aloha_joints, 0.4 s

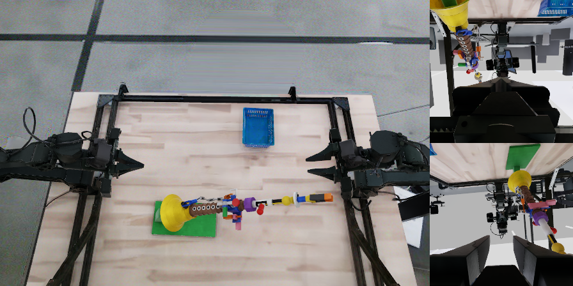R joints -3 18 30 -29 -5 4, 0 -236 257, -2 96 -28, -100 0 9, 30. L joints 0 14 26 -26 0 1, -4 238 249, 0 -97 -23, 100 -1 0, 0. Camera -296 25 1045, 42 0 -91, 1 -100 0
[-0.006, 0.247, 0.456, -0.459, -0.006, 0.010, 0.00, -0.052, 0.310, 0.524, -0.509, -0.079, 0.069, 0.38]

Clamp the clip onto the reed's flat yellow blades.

[-0.006, 0.247, 0.456, -0.459, -0.006, 0.010, 0.00, -0.016, 0.258, 0.462, -0.453, -0.016, -0.004, 0.39]
